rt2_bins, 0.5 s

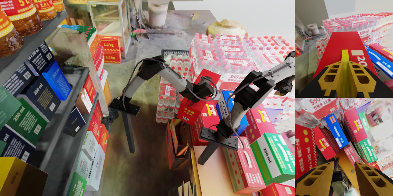R 231 -476 651, 31 -5 -95, -17 -99 0, 45. L 253 -146 541, 93 -18 -31, -21 -98 -5, 9. Camera -547 -77 1250, 61 24 -75, 37 -93 0

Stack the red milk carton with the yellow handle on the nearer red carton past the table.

0 128 128 128 128 128 128 133 129 121 124 128 127 130 255
